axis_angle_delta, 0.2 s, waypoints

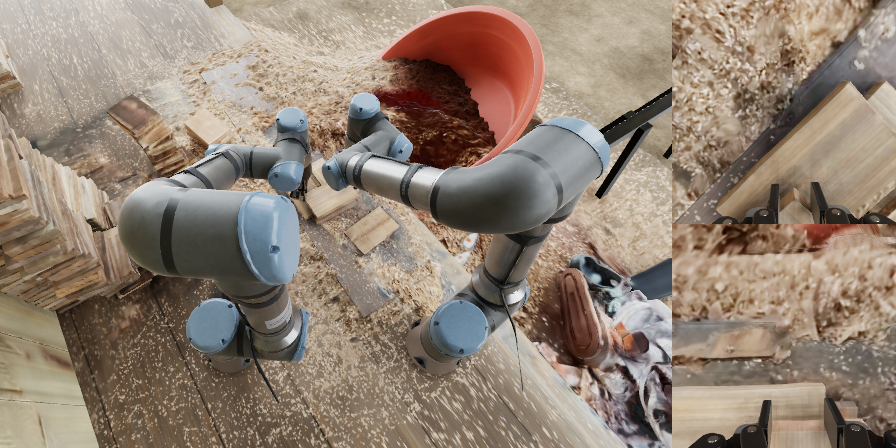R 485 -52 53, -2 3 -100, -84 -54 0, 41. L 432 104 55, -1 -3 -100, 98 -21 0, 26. Camera -181 16 984, 48 -2 -88, 1 -100 2

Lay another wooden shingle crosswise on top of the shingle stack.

right position: -0.1 0.4 -0.6; rotation: 0.97 -0.06 0.24 0.3
left position: 0.2 0.0 -0.4; rotation: -0.77 -0.39 0.50 0.7; gripper: 0.0
